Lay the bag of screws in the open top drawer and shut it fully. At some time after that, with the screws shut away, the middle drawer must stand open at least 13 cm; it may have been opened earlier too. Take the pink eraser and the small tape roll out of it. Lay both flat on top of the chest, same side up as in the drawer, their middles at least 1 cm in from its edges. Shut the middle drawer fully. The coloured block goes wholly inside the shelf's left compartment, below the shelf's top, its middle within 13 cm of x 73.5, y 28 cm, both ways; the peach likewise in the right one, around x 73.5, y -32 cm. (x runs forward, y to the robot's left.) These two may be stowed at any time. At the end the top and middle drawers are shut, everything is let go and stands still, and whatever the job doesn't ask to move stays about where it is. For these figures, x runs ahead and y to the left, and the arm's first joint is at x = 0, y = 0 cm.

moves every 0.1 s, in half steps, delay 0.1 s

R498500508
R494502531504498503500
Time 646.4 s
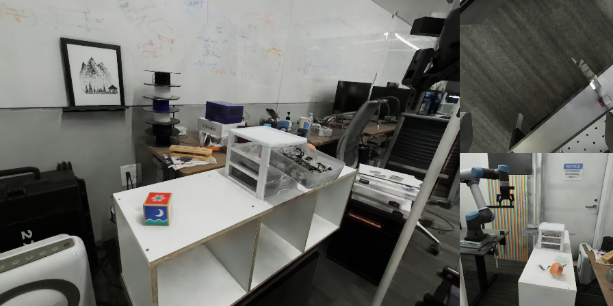C520 R591512350499600502600501497085

R485504565506496506500
R479506600509492509500
R473510632513490511500
R471516658516488512500
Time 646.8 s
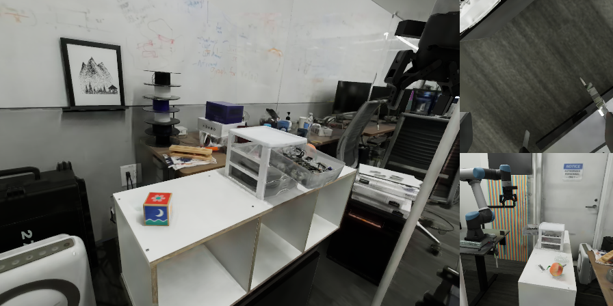C520 R588513365495600507600505501085

R473526682519486515500
R478536700523484513500
R487546713525482514500
R497558722527482513500
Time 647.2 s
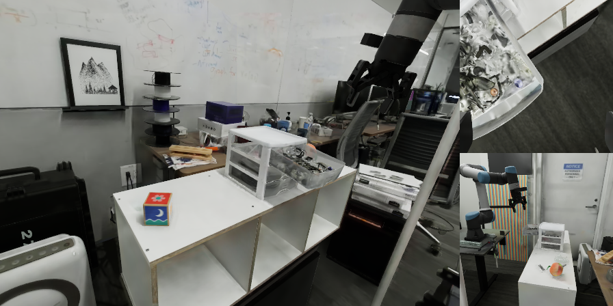C520 R584519401485597520598513512085

R508570723529482512500
R517582718532480508500
R527592706532480505500
R534598691531480504500
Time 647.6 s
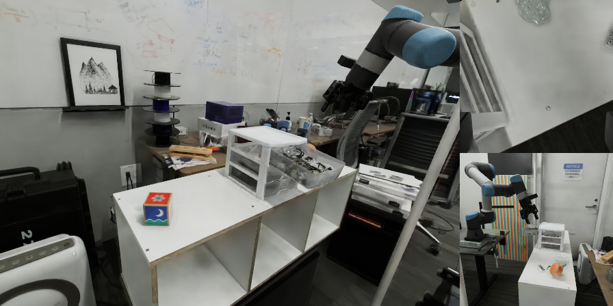C520 R586532441476590537595515527085

R543604672531482504500
R547606652531482499500
R549604630529484498500
R548598606526486497500
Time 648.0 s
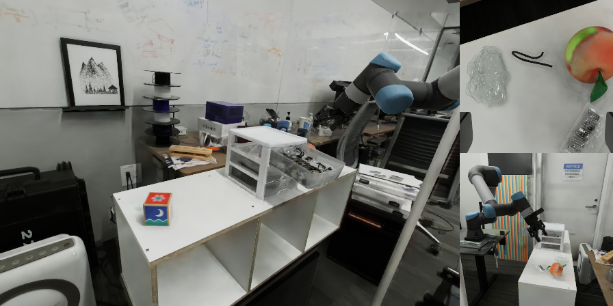C520 R595552473470580552591507541085

R543588584521488498500
R538576562519490497500
R528558544514494497500
R518540525509496500500
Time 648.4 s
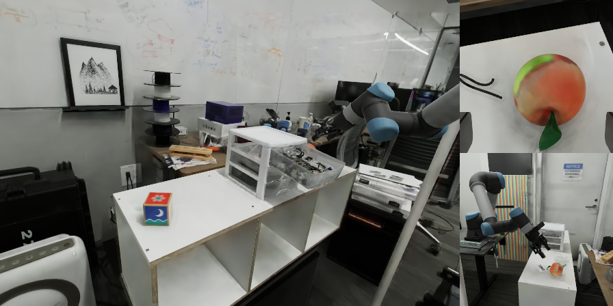C520 R602564484468574560588500547085

R507520510
R503508501
R502504499
R502504499
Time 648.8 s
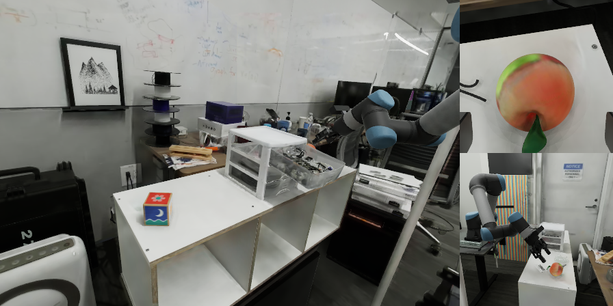C520 R602566485468573560588500547085

R500504500
R499504498
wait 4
R495510507
R491518514
R487524518
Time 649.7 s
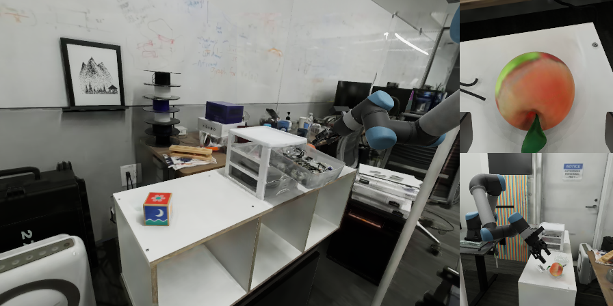C520 R601568487467573560588500547085

R490520515
R488520516
R489520517
R486524521
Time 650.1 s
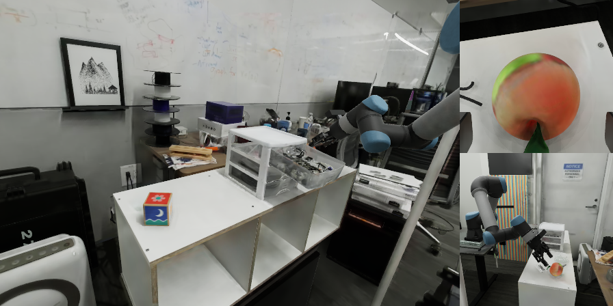C520 R599572489467573560588501547085

R489520517
R489520517
R489520517
R486522521
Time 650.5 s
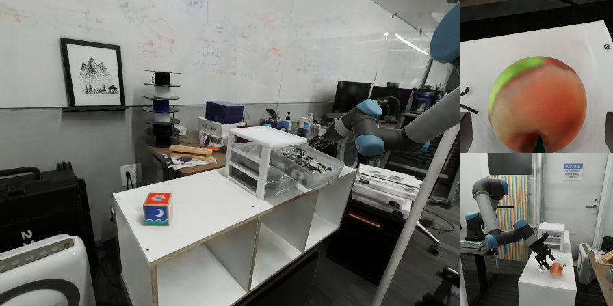C520 R598576492467573560588501547085

R489518517
R490518519
R490520519
R488522520
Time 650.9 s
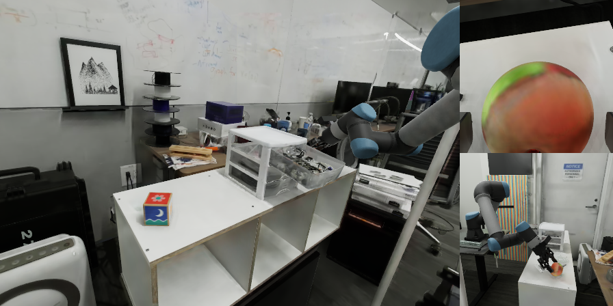C520 R596580496467573560588501547085

R489520517
R491516514
R496508509500500500460
R497502504500500500460
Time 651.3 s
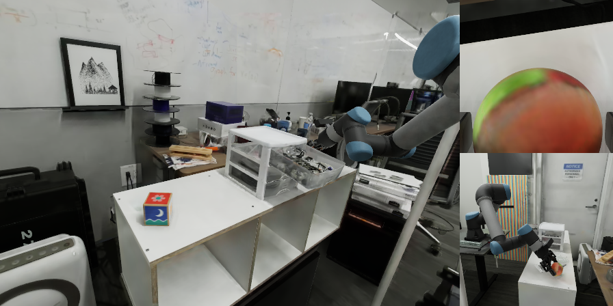C520 R595583498467573560588501547082

R499498503500500500460
R498500501502500499460
R498500501500500500460
R498500501500500500460
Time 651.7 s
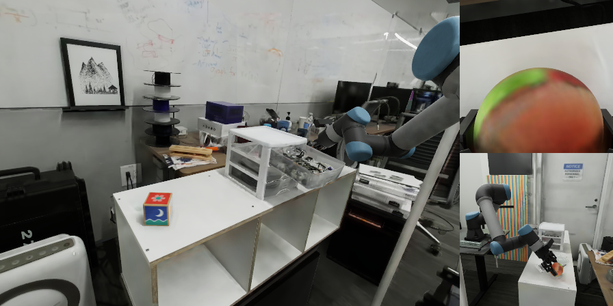C520 R595582498467573560588500547070

R500500500499500498460
hold
hold
hold
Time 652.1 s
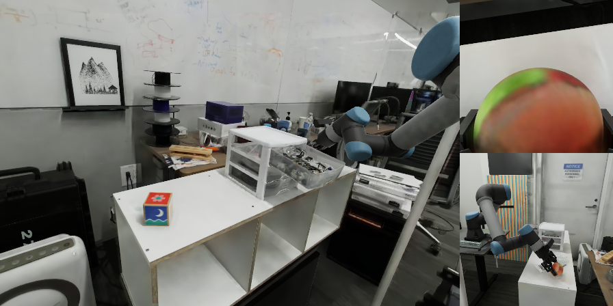C520 R594582498468573560588500547070

hold
R511474483
R523448467
R541426437494498497490
R550422419490496494490
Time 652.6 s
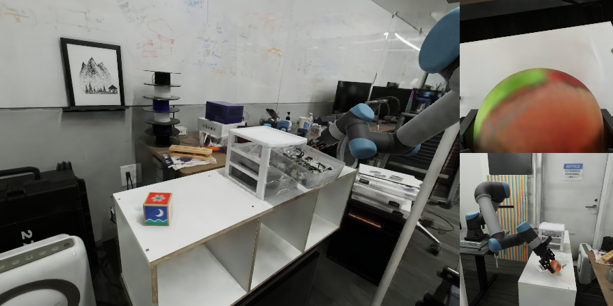C520 R599575490468575558588500548069

R557424404486496491490
R557424404487496493490
R557424404487496493490
R556424402487494493490
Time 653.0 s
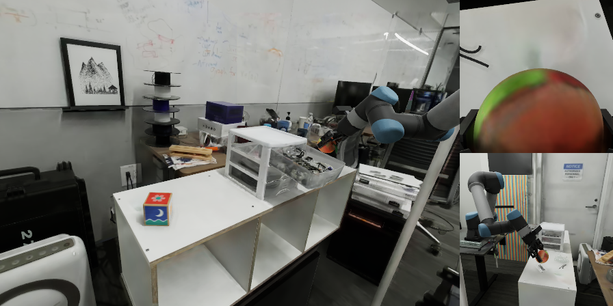C520 R608564475470581551587500550069

R556426402488496491490
R558426401488496491490
R558426401488496491490
R558426401486494491490
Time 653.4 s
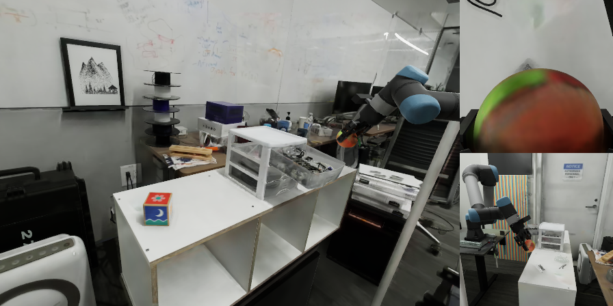C520 R618551457473586543585500553069

R551436414489496492490
R545442424490496494490
R526466456
R512482480
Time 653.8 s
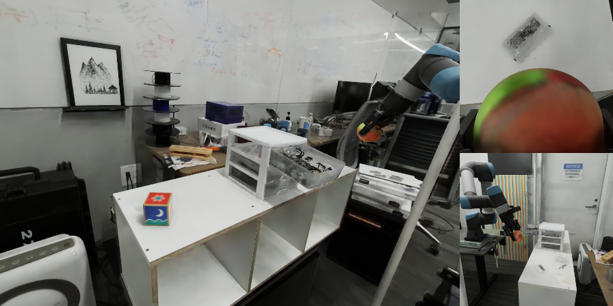C520 R626541443476590536583500555069

hold
hold
R504516503
R514562513499500498490
R528628523495498496490
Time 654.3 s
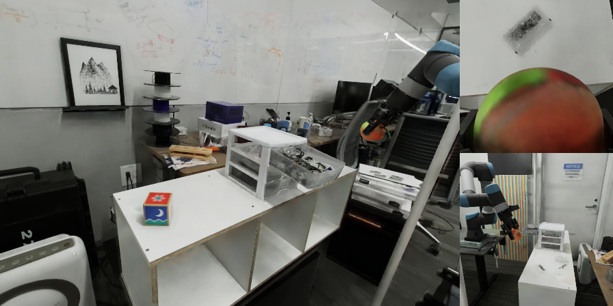C520 R627547444476590536583500555069

R540694524492496493490
R544742510489494492490
R542772489488494491490
R537782464488494491490
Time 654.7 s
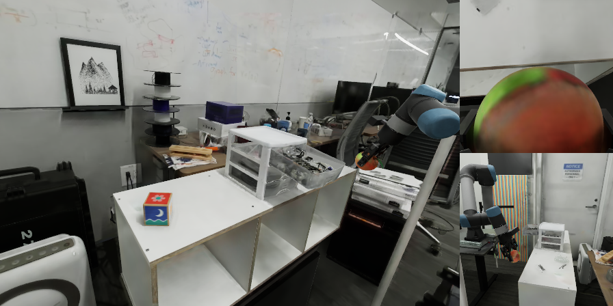C520 R634584446479593530582499558069

R530774438486494491490
R521750421487494493490
R513712414488494495490
R506660422493496495490
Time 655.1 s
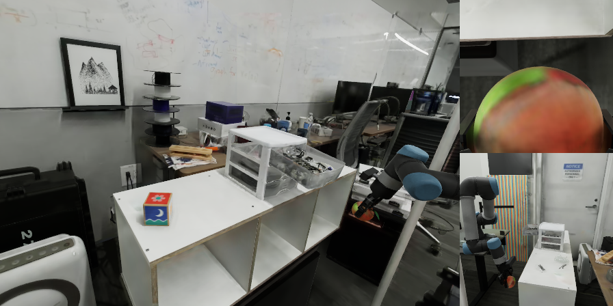C520 R639634432483596522579500561069

R502600444495498498490
R499546473
R501512493
hold
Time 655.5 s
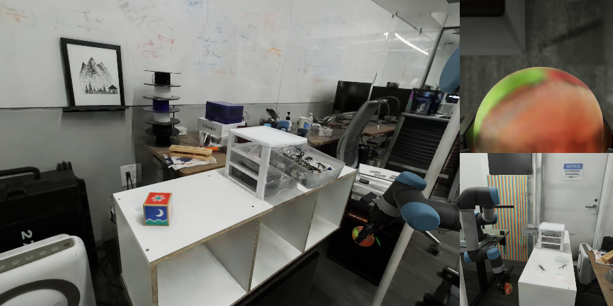C520 R639643427484597520579500562069

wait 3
R491506516503500501490
R470516562512502505490
R435528616525502514490
R398536657536502521490
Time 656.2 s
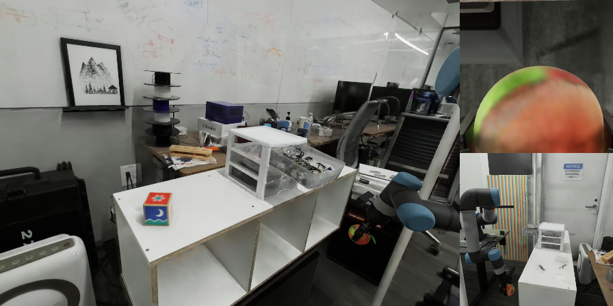C520 R632646440479593530580498561069

R366538669539502527490
R347536655538500529490
R346530623533496532490
R366522585527494529490
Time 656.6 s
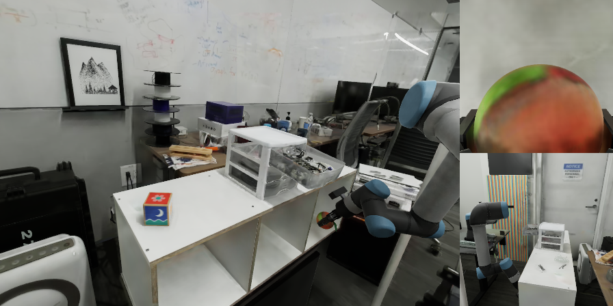C520 R609651465465580549580498560069

R408514549517496518490
R456508519508498507490
R488504502
hold
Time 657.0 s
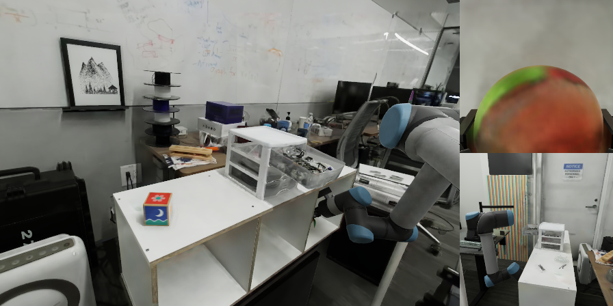C520 R598653471458573554579500562069

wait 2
R497508499
R497516499
R498522501
R498524501
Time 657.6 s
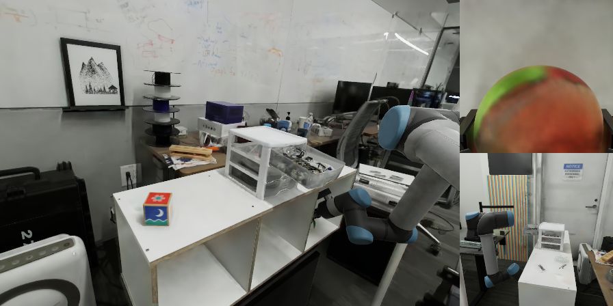C520 R598656471458573554579500562069

R498514501500500500516
R499506498500500500516
R498500501500500500516
R498500501500500500509
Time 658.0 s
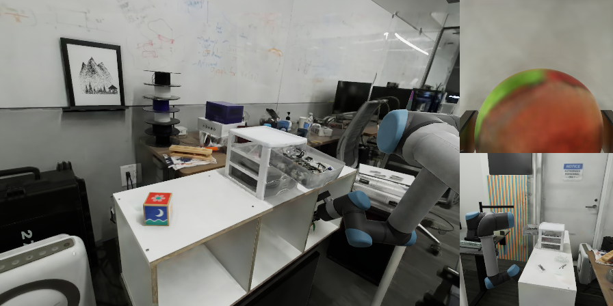C520 R598657471458573554579500562085

hold
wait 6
R516484480
R535468459
R554446435
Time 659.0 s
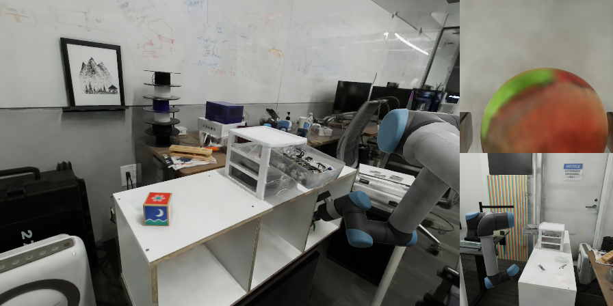C520 R600655467458574553579500562085

R562436426
R568428420
R569428422499500498500
R571430425488500491500
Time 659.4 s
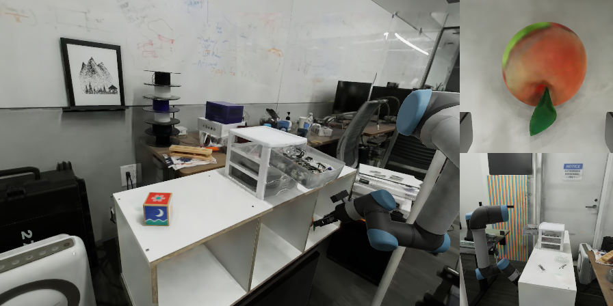C520 R613643451459575552579501562085

R573430429479500482500
R572430436472502477500
R568430441469504476500
R553420456469514480500
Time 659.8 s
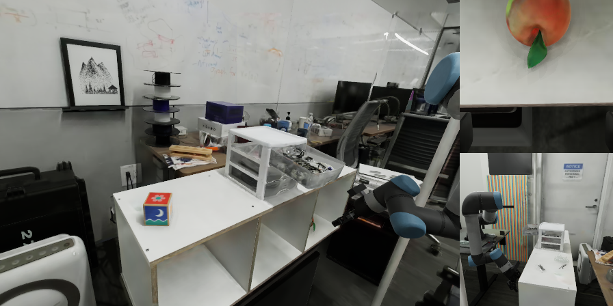C520 R624633440469586539579501561085

R542408468470522482500
R525400487475530488500
R514400497477534492500
R505400504482538496500
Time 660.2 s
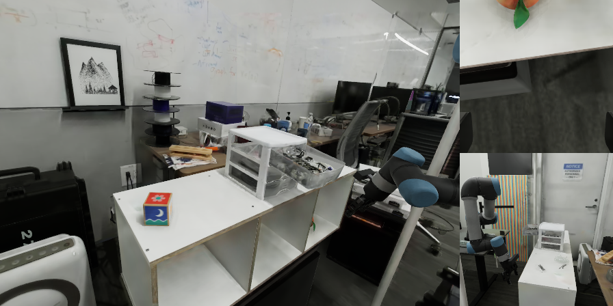C520 R629614435483595526590504543085

R504400507482538496500
R500398513484538495500
R494398519484538495500
R477398537484538495494
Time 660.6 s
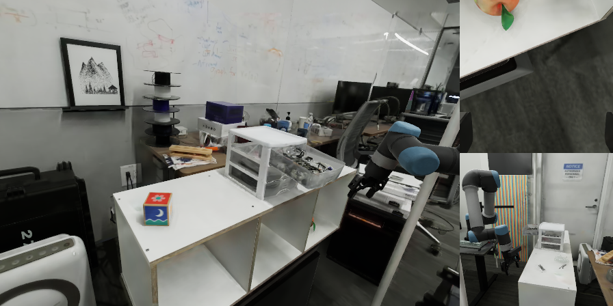C520 R629599437490598519597505523085

R465402553484536495494
R448412573486532496489
R441422580489528497494
R434428585489524497489
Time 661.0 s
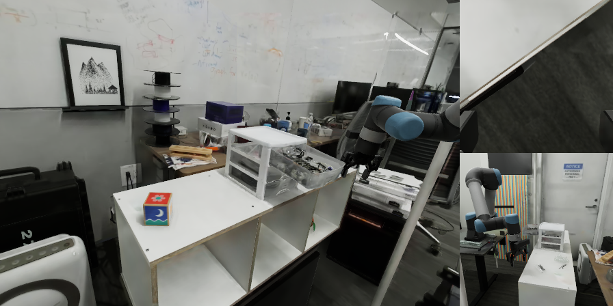C520 R621583448496599510600504501073

R434432583489524497494
R434434583489524497488
R435436582490524498493
R444444573490522498490
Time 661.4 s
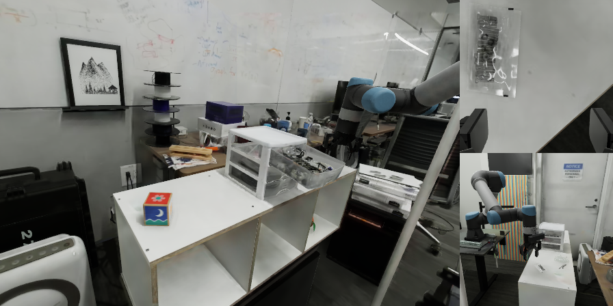C520 R607569465499600503599501484060

R451454565490518498500
R472474536495510498500
R488490516
hold
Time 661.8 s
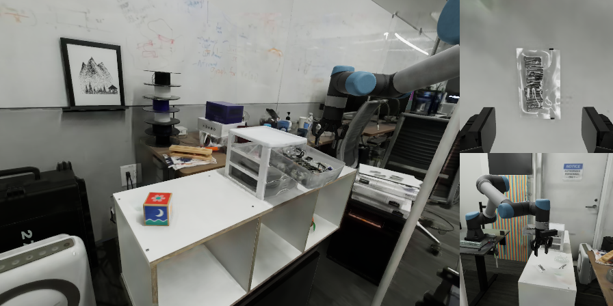C520 R602565471500600500598500478056

hold
hold
R501510502
R501522502
R500534500
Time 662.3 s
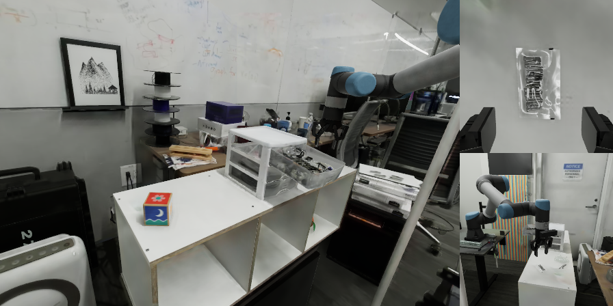C520 R602567472500600500598500478056

R499530498500498500500
R499532498
R499534498500496500500
R501538497
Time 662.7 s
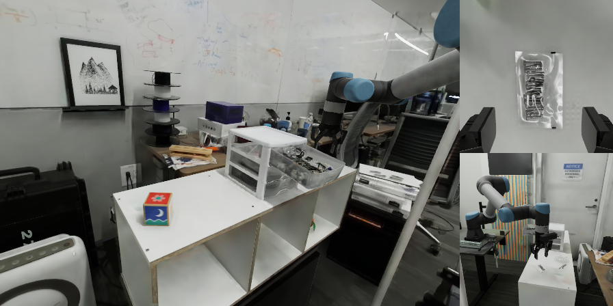C520 R602572472500600500598500479056

R501534497
R499534498
R499536498498498501500
R501538497
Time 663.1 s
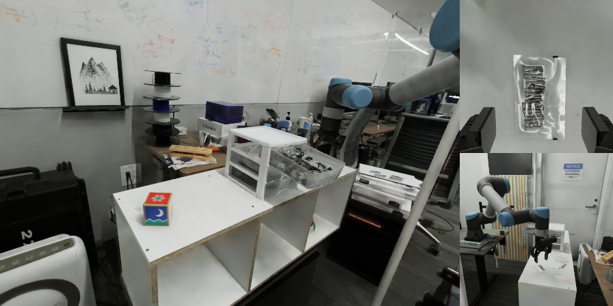C520 R602578472500600500598500480056

R501534497
R501534497
R501534497
R501538497
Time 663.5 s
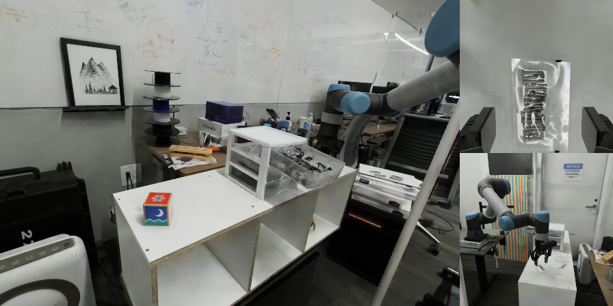C520 R602582471500600500598500481056

R501528497
R501524497
R501522497
R501518497499498498490
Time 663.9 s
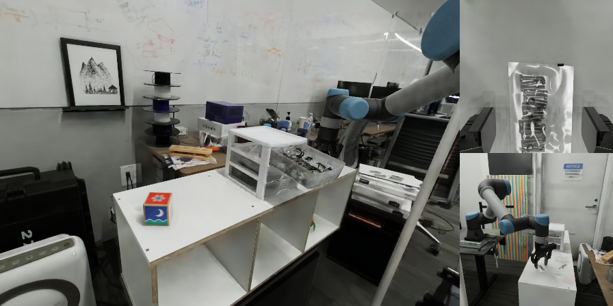C520 R602587471500600500598500481055

R501508497499498498490
R501500497500500500484
R500500500500500500492
R500500500500500500460
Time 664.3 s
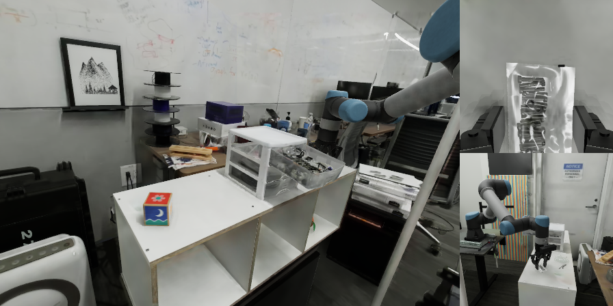C520 R602587471500600500598500481038

R500498500500500500461
R500500500498500501462
R500500500500500500462
hold
